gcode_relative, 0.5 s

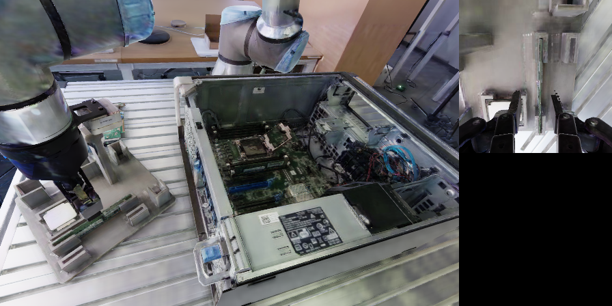R 400 451 68, -1 1 -100, -51 86 1, 34. Camera 269 689 418, -28 -64 -72, -95 29 12

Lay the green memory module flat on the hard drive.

G91 G1 X0.6 Y-1.1 Z0.0 A0.0 B0.0 C0.0 S33.9
